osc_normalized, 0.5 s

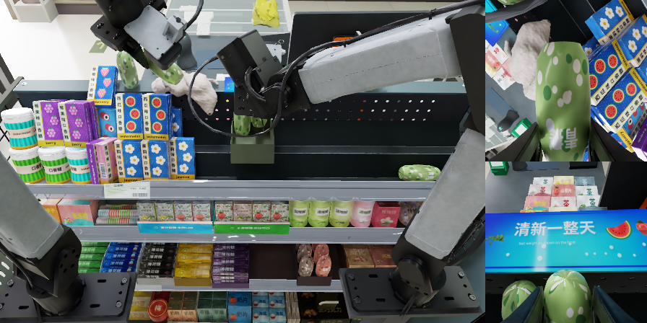R 350 -49 154, 84 -2 -55, -3 -100 -1, 33. L 305 144 273, 34 -16 -92, -68 63 -37, 34. Camera -232 2 566, 69 -2 -72, -2 -100 1

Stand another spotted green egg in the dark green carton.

[-0.011, -0.008, -0.033, -0.018, 0.005, -0.002, 0.02, 0.000, 0.000, 0.000, 0.000, 0.000, 0.000, 0.40]
